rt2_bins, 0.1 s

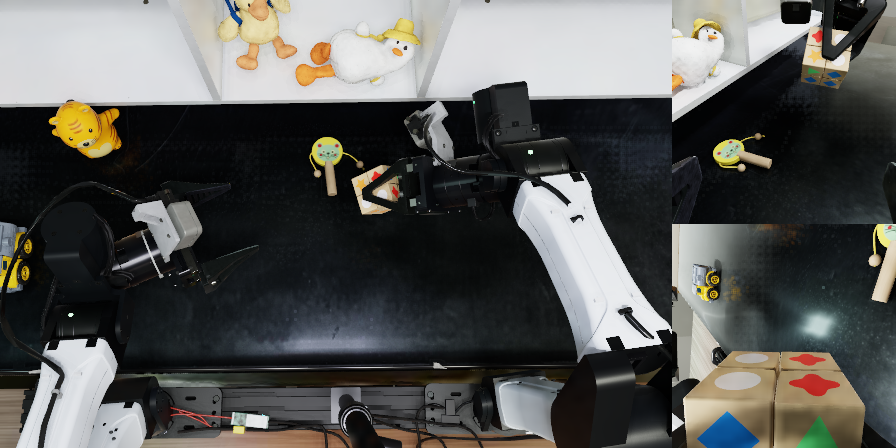R 282 -78 166, 5 81 -58, 20 -58 -79, 49. L 243 108 186, 41 -90 -15, -91 -42 4, 87. Camera 66 -3 881, 24 -2 -97, -1 -100 2

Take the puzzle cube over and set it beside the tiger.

0 129 141 126 132 127 128 235 130 122 125 129 132 124 16
